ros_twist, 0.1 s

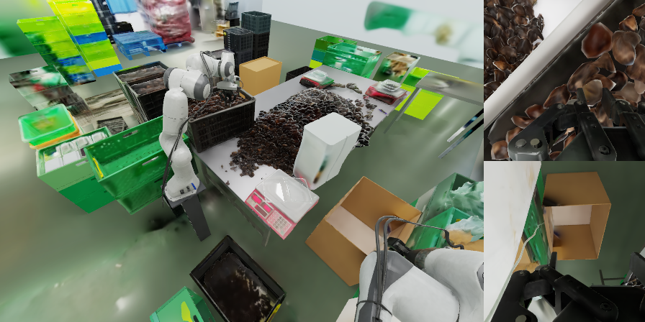R 345 -440 399, 48 2 -88, 0 100 2, 87. L 527 794 277, -11 -8 -99, -67 74 2, 26. Camera -131 -254 994, 40 54 -74, 80 -60 0

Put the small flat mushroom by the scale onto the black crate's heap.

right_twist: {linear: {x: 0.000, y: 0.000, z: 0.000}, angular: {x: 0.00, y: 0.00, z: 0.00}}
right_gripper: {position: 0.087}
left_twist: {linear: {x: -0.003, y: -0.003, z: -0.003}, angular: {x: 0.02, y: 0.02, z: 0.00}}
left_gripper: {position: 0.027}
